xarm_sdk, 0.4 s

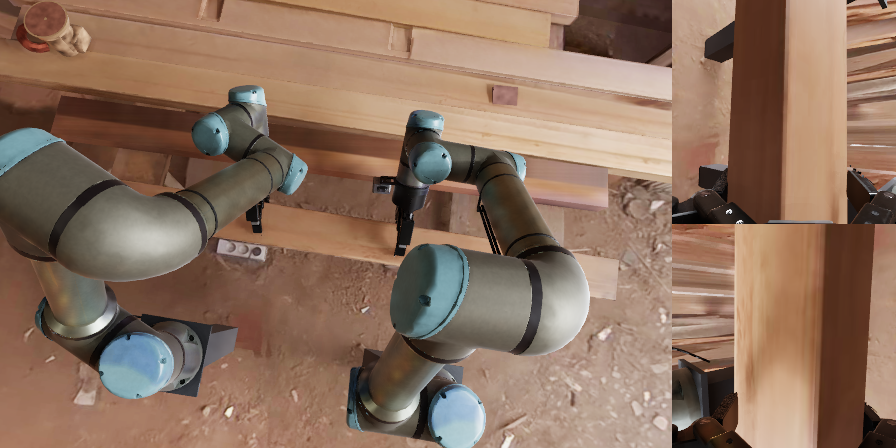R 340 -183 790, -74 -5 -67, 67 -2 -74, 87. L 336 152 774, -73 -20 -65, -67 2 74, 88. Camera 144 22 1863, 20 -4 -98, 16 -98 8
right.set_servo_cartesian([339.9, -182.8, 789.9, -131.9, 2.7, 91.4])
right.set_gripper_position(848)
left.set_servo_cartesian([335.5, 151.8, 774.2, 131.2, -8.3, -82.1])
left.set_gripper_position(850)

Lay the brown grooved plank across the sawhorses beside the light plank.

right.set_servo_cartesian([352.0, -182.9, 793.6, -131.9, 2.8, 91.4])
left.set_servo_cartesian([347.7, 153.0, 778.4, 131.2, -8.3, -82.1])
left.set_gripper_position(848)
